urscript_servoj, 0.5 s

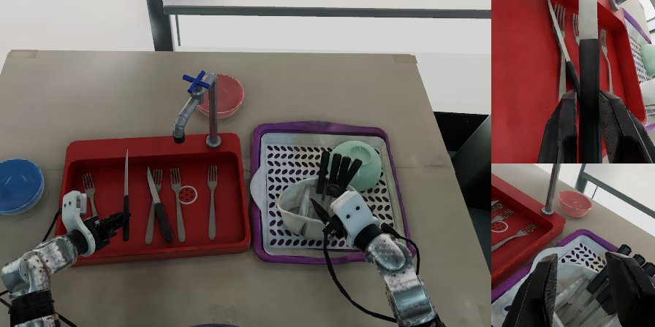R joints -21 -68 -5 -18 51 32 23, 358 -187 213, 83 49 -27, 56 -77 30, 37. L joints -40 47 12 28 -66 70 -17, 378 198 86, 68 -57 -46, -10 -69 72, 16. Camera 12 2 885, 52 -6 -85, -3 -100 6
servoj([-0.3624, -1.1925, -0.0860, -0.3132, 0.8844, 0.5534, 0.3957]) # right
rq_move(139) # right
servoj([-0.7000, 0.8189, 0.2069, 0.4826, -1.1434, 1.2294, -0.2974]) # left
rq_move(205) # left

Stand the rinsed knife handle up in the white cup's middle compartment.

servoj([-0.2343, -1.0652, 0.0342, -0.4265, 0.4369, 0.1319, 0.3115]) # right
rq_move(138) # right
servoj([-0.6411, 0.5288, 0.3920, 0.3821, -1.4060, 1.2499, -0.1591]) # left
rq_move(255) # left
